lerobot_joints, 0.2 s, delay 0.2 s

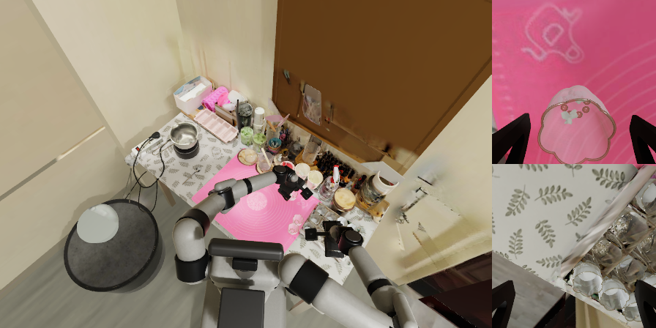R joints -98 117 -116 -138 -15 13 -64, 160 -313 184, -1 1 -100, 100 1 -1, 90. L joints -45 -15 -64 -53 -31 13 -75, 432 -193 42, -14 -14 -98, -74 67 1, 74. Camera -189 -3 1305, 52 3 -85, 7 -100 1
{"right_j1.pos": -98.2, "right_j2.pos": 116.7, "right_j3.pos": -115.7, "right_j4.pos": -138.0, "right_j5.pos": -15.0, "right_j6.pos": 13.4, "right_j7.pos": -64.4, "right_grip.pos": 100, "left_j1.pos": -45.4, "left_j2.pos": -14.9, "left_j3.pos": -64.2, "left_j4.pos": -52.8, "left_j5.pos": -31.3, "left_j6.pos": 12.7, "left_j7.pos": -74.8, "left_grip.pos": 82}

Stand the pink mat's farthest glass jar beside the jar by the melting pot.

{"right_j1.pos": -98.2, "right_j2.pos": 116.7, "right_j3.pos": -115.7, "right_j4.pos": -138.0, "right_j5.pos": -15.0, "right_j6.pos": 13.4, "right_j7.pos": -64.4, "right_grip.pos": 99, "left_j1.pos": -44.2, "left_j2.pos": -16.0, "left_j3.pos": -63.6, "left_j4.pos": -50.5, "left_j5.pos": -32.8, "left_j6.pos": 11.2, "left_j7.pos": -73.4, "left_grip.pos": 83}
